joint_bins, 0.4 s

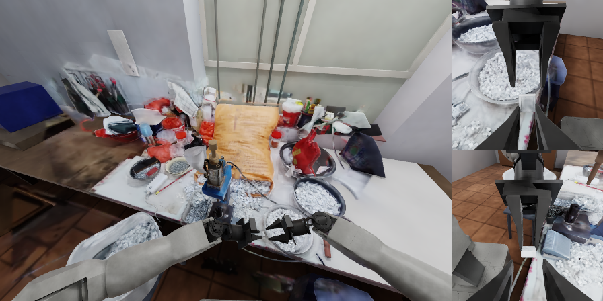R joints -9 -57 46 103 -28 7 53, 375 -118 154, -8 91 -40, 100 9 0, 36. L joints 25 44 -71 -106 29 8 24, 372 -73 142, 7 -90 -43, -100 -8 0, 19. Torso joints -304. Base. Camera 159 58 833, 74 2 -67, 2 -100 -1

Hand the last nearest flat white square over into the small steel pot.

127 132 130 127 130 127 127 101 128 128 128 128 128 128 128 0 128 128 128 128
